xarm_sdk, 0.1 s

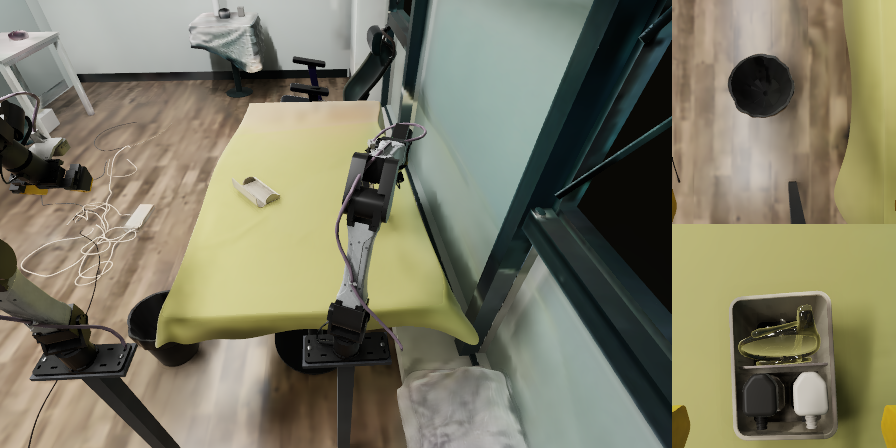R 487 -432 167, 61 20 -77, 27 -96 -3, 82. L 281 354 312, 46 -2 -89, 1 -100 2, 94. Camera -443 -264 815, 75 -4 -66, -5 -100 0
right.set_servo_cartesian([486.9, -431.7, 166.8, -177.7, -39.9, 14.1])
right.set_gripper_position(743)
left.set_servo_cartesian([280.6, 353.7, 312.2, 178.6, -27.6, 1.1])
left.set_gripper_position(850)

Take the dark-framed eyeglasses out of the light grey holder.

right.set_servo_cartesian([519.8, -421.8, 136.0, -179.0, -36.5, 17.3])
right.set_gripper_position(692)
